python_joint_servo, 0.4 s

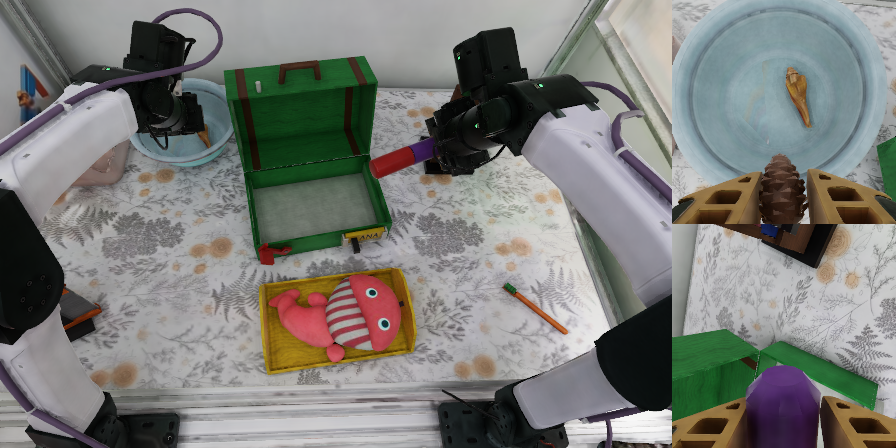R joints 15 94 89 -52 6 81, 408 -214 217, 52 4 -85, -79 -35 -50, 33. L joints -13 112 96 -38 -16 -16, 508 236 163, 60 13 -79, 17 -98 -4, 21. Camera -5 1 702, 48 -7 -88, -4 -100 6
right.servo_j([0.259, 1.648, 1.546, -0.915, 0.099, 1.419])
right.gripper.move(0.033)
left.servo_j([-0.228, 1.961, 1.680, -0.663, -0.275, -0.284])
left.gripper.move(0.021)

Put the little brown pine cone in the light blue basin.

right.gripper.move(0.000)
left.servo_j([-0.172, 2.176, 1.937, -0.765, -0.250, -0.250])
left.gripper.move(0.016)
